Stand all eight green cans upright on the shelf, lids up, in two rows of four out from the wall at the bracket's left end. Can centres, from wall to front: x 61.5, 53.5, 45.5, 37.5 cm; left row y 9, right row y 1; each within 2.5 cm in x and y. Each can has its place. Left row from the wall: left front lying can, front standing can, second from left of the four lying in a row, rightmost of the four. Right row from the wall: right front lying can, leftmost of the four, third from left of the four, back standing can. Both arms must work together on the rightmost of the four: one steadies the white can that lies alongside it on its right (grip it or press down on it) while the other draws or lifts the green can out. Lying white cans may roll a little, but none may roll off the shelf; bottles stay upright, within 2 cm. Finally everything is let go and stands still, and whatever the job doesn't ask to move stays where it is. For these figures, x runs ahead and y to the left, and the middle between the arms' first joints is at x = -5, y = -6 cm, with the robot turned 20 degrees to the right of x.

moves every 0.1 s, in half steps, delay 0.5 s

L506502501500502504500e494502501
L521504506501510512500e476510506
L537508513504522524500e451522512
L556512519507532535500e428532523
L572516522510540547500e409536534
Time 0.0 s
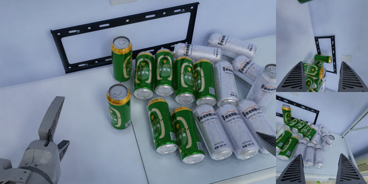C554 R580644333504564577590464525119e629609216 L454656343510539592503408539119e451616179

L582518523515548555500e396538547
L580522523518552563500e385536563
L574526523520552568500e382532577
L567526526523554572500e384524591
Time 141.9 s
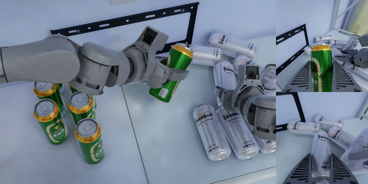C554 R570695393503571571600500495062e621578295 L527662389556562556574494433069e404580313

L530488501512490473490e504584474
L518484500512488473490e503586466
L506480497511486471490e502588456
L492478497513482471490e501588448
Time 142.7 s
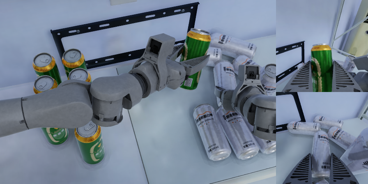C554 R570695393503571571600500495062e621578295 L538651395563529572578483439069e404607305

L407492472512472477490e495566400
L394492465512472481490e492554392
L387496454515472485490e492544386
L382498442515474489490e491534382
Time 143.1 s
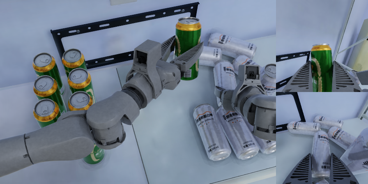C554 R570695393503571571600500495062e621578295 L529643396555508583582475448069e404622292

L377502433513474493490e489522378
L380502420514474497490e489510378
L388500412514476501490e491500380
L395496407512480503490e489488382
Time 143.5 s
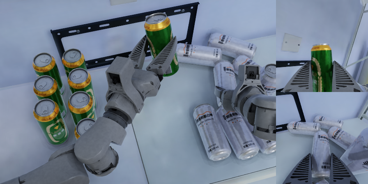C554 R570695393503571571600500495062e621578295 L508637392537490592588471462068e402633273

L407498402511484507490e490476386
L423494399511486509490e491468394
L435492397511490511490e493462402
L445490401509492513490e492456410
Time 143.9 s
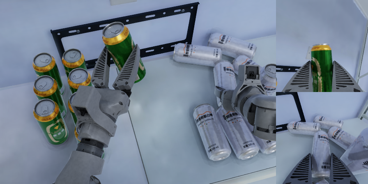C554 R570695393503571571600500495062e621578295 L483634379520477595593475475068e400635250

L459490403507494513490e493452418
L470488410505498514490e495452426
L477486418505500514490e496450434
L487490423505502512490e497454446
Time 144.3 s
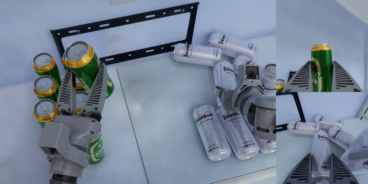C554 R570695393503571571600500495062e621578295 L466631360512469594597484482068e398630230

L492490432503502510490e498458456
L493492444503502510490e497462464
L496492454501502506490e497468472
L497494468500502504490e500476480
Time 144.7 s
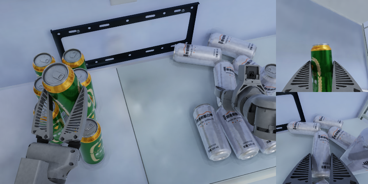C554 R570695393503571571600500495062e621578295 L459628343514465593599497484068e396621216

L500492480e501486488
L501494490e501496494
L499494494
L498492496
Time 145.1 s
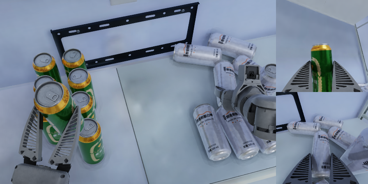C554 R570695393503571571600500495062e621578295 L459627332519465592598505482068e396614209

L500494496
L500494498
L500494498
L500496498
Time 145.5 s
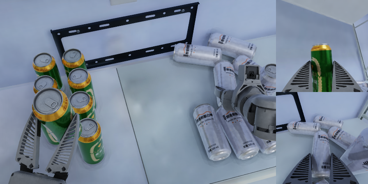C554 R570695393503571571600500495062e621578295 L459627330519465592598506482068e396611207

hold
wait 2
L492508503500496502490e508506495
L471536509500488504490e525524484
L441574517499478506490e550548475
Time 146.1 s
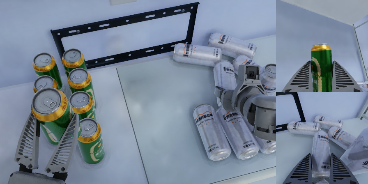C554 R570695393503571571600500495062e621578295 L458626330519465591598506481068e396612206

L426602521494470505490e576568471
L428624521492466503490e596580473
L443634519490466497490e611588486
L466634519489468491490e614584500
L491620517489474487490e608572512
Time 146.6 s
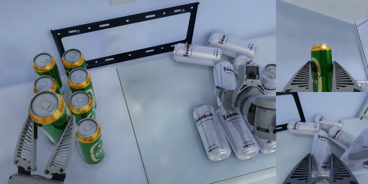C554 R570695393503571571600500495062e621578295 L453634331513465593599508489068e402617204

L509594515491482487490e590554516
L513556513495490490490e559534513
L509522507498494496490e527514508
L502504504
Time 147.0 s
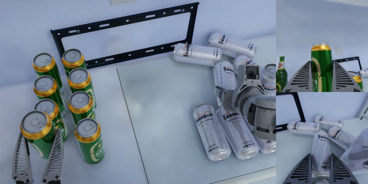C554 R570695393503571571600500495062e621578295 L442660334492473596599508510068e419630201

hold
L500504502
L500504502
L500504502
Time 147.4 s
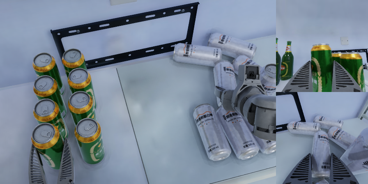C554 R570695393503571571600500495062e621578295 L443673336482478596598502519068e432639202

hold
hold
hold
hold
L500508504
